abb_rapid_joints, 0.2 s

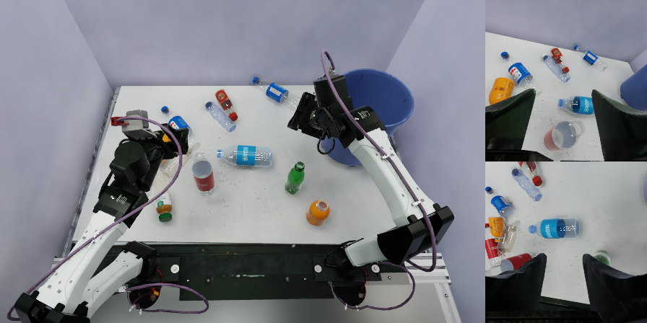R joints 24 83 91 -52 4 36, 342 -150 279, 69 22 -69, -10 -92 -39, 49. L joints -25 45 44 -3 -13 -22, 302 202 311, 98 -18 -6, -15 -92 36, 75. Camera -174 15 951, 51 0 -86, -1 -100 0
T_ROB_R: MoveAbsJ [23.5,82.7,91.0,-52.4,4.3,36.4], vmax, fine, tool0;
T_ROB_R: g_MoveTo 49.2;
T_ROB_L: MoveAbsJ [-24.5,44.9,44.4,-3.0,-12.7,-22.1], vmax, fine, tool0;
T_ROB_L: g_MoveTo 74.6;

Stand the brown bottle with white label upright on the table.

T_ROB_R: MoveAbsJ [32.3,73.7,76.5,-31.4,4.2,37.7], vmax, fine, tool0;
T_ROB_R: g_MoveTo 49.4;
T_ROB_L: MoveAbsJ [-19.0,40.0,41.8,-24.8,-17.9,-27.3], vmax, fine, tool0;
T_ROB_L: g_MoveTo 75.4;
